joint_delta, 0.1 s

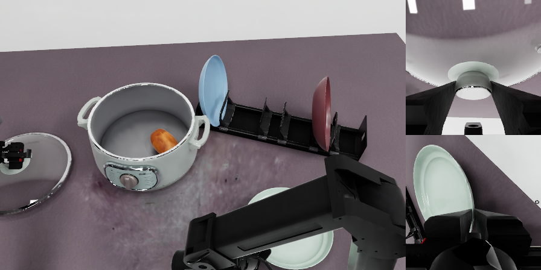R joints 76 102 58 -74 30 48, 121 -150 36, 38 -50 -78, -50 60 -63, 4. L joints 20 94 60 -25 15 21, 386 418 58, 52 -8 -85, 8 100 -4, 48. Camera -165 -5 753, 65 -5 -76, -7 -100 1

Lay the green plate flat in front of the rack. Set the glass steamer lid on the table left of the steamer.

R495520482519533502496 L496511483555494504456
